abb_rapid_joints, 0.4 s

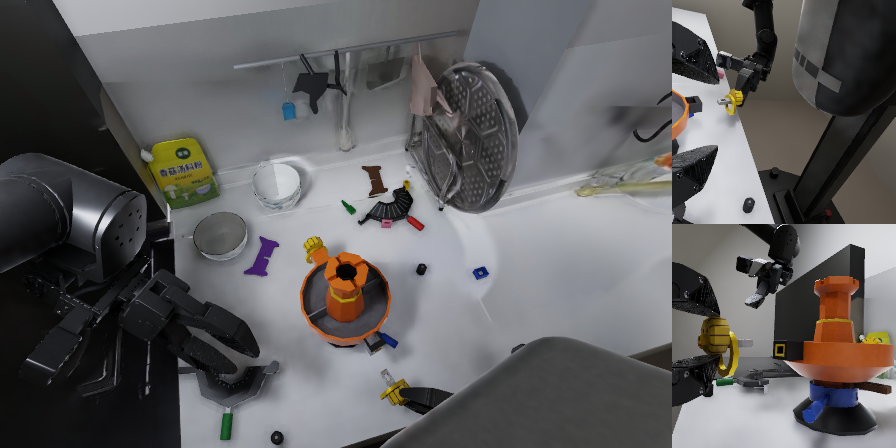R joints -37 -78 111 -133 -118 -22 42, 219 -52 120, 48 87 4, 5 2 -100, 38. L joints -133 29 -158 -86 -63 -73 71, 303 169 238, -56 -64 -53, 4 61 -79, 62. Camera 143 81 766, 54 -15 -83, -26 -97 0
T_ROB_R: MoveAbsJ [-37.2,-77.6,111.5,-132.8,-117.7,-22.2,41.8], vmax, fine, tool0;
T_ROB_R: g_MoveTo 37.8;
T_ROB_L: MoveAbsJ [-132.9,28.7,-157.9,-86.1,-62.8,-72.9,71.4], vmax, fine, tool0;
T_ROB_L: g_MoveTo 62.0;

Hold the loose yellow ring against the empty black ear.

T_ROB_R: MoveAbsJ [-37.9,-78.5,110.9,-133.2,-120.5,-21.1,41.1], vmax, fine, tool0;
T_ROB_R: g_MoveTo 0.0;
T_ROB_L: g_MoveTo 61.8;
